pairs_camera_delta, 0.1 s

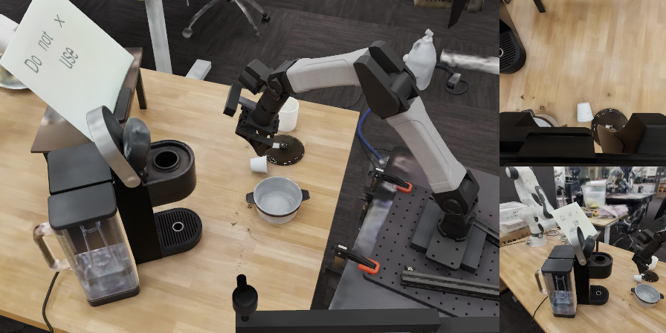R 35 -57 1330, -39 55 74, 15 -76 64, 58. Camera 1050, 0 -67 -74

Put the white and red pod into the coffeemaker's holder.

position x=+1 y=-1 z=+13 rotation rx=-1.4 ry=-1.0 rz=-6.9 grip=-1
